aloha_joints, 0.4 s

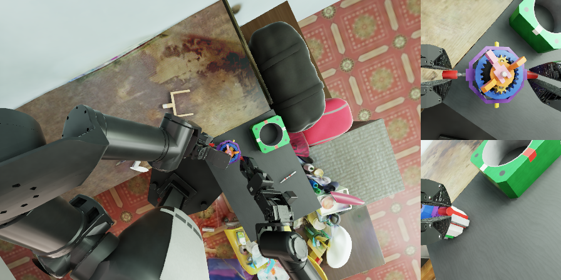R joints 97 -123 -83 -132 155 -37 -29, 389 -41 89, 18 54 -82, -89 -26 -37, 13. L joints 39 156 21 -130 106 16 0, 343 110 83, 11 -29 -95, -96 -30 -2, 13. Camera 416 173 819, -8 -7 -99, 66 -75 0
[0.682, 2.725, 0.368, -2.276, 1.844, 0.281, 0.008, 0.14, 1.687, -2.139, -1.440, -2.303, 2.698, -0.654, -0.515, 0.14]

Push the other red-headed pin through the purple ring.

[0.669, 2.703, 0.346, -2.284, 1.818, 0.279, -0.010, 0.00, 1.686, -2.138, -1.440, -2.305, 2.696, -0.661, -0.516, 0.00]
